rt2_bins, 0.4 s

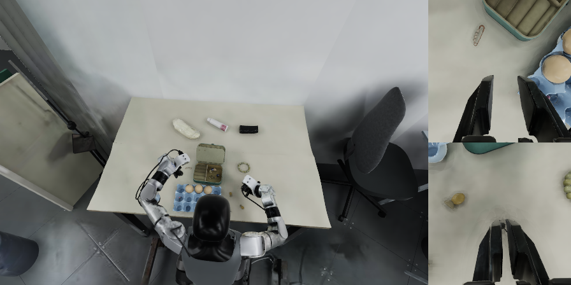R 321 -142 22, 36 61 -70, 87 -50 1, 6. L 355 188 94, 20 -27 -94, -82 -58 0, 26. Camera -145 -5 1119, 56 3 -83, 7 -100 1

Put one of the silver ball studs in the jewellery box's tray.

0 150 175 155 107 126 120 255 128 128 128 128 128 128 175
